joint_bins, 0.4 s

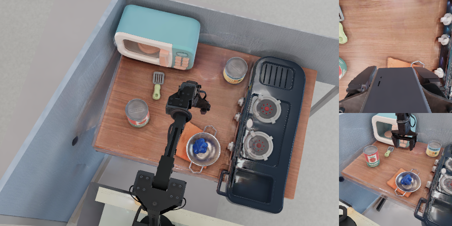R joints 2 11 10 -5 65 2, 341 -3 128, 8 -10 -99, 2 -99 10, 56. Camera 7 -35 1281, 25 7 -96, 28 -96 0

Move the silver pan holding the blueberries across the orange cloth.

112 132 139 136 116 118 255
